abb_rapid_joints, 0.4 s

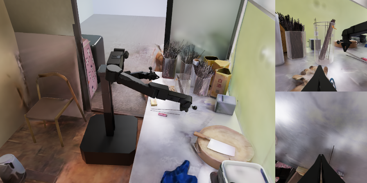R joints -78 22 96 -22 -117 -2 88, 714 -280 43, -20 36 -91, -14 -93 -34, 1. L joints -3 -17 -2 109 26 -28 -5, 522 142 126, 78 -58 22, -60 -80 0, 0. Torso joints 100. Base. Camera 405 -1717 1214, -4 82 -56, 100 5 0
T_ROB_R: MoveAbsJ [-78.0,22.2,96.4,-21.9,-117.2,-2.3,88.2], vmax, fine, tool0;
T_ROB_R: g_MoveTo 1.2;
T_ROB_L: MoveAbsJ [-2.6,-16.9,-1.5,109.4,26.2,-28.3,-4.8], vmax, fine, tool0;
T_ROB_L: g_MoveTo 0.0;
Set_torso [100.0];
Set_base [0.0,0.0,0.0];

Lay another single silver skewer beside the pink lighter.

T_ROB_R: MoveAbsJ [-76.4,20.0,96.3,-17.6,-117.2,-0.5,87.6], vmax, fine, tool0;
T_ROB_R: g_MoveTo 0.0;
